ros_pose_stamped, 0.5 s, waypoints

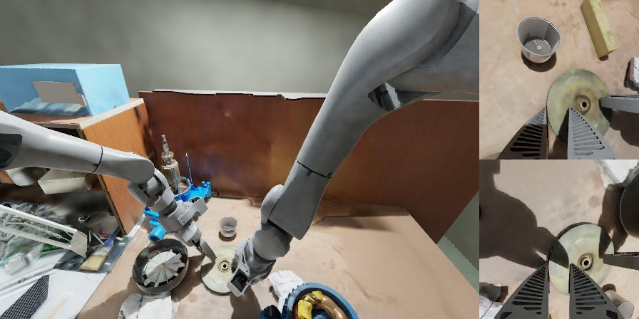R 396 14 27, 27 21 -94, 55 77 33, 37. L 466 125 26, 0 -41 -91, -64 -70 32, 37. Base. Camera 44 22 651, 87 -1 -49, -1 -100 0
right_pose: {position: {x: 0.3961, y: 0.0138, z: 0.0269}, orientation: {x: 0.306, y: 0.936, z: 0.146, w: 0.096}}
right_gripper: {position: 0.0374}
left_pose: {position: {x: 0.4661, y: 0.1246, z: 0.0259}, orientation: {x: 0.920, y: -0.332, z: 0.070, w: 0.199}}
left_gripper: {position: 0.0373}
base: {forward: 0.0000, left: 0.0000, turn_left: 0.000}

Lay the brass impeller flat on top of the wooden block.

right_pose: {position: {x: 0.3958, y: 0.0147, z: 0.0359}, orientation: {x: 0.306, y: 0.935, z: 0.149, w: 0.095}}
right_gripper: {position: 0.0348}
left_pose: {position: {x: 0.4670, y: 0.1227, z: 0.0353}, orientation: {x: 0.918, y: -0.333, z: 0.073, w: 0.201}}
left_gripper: {position: 0.0350}
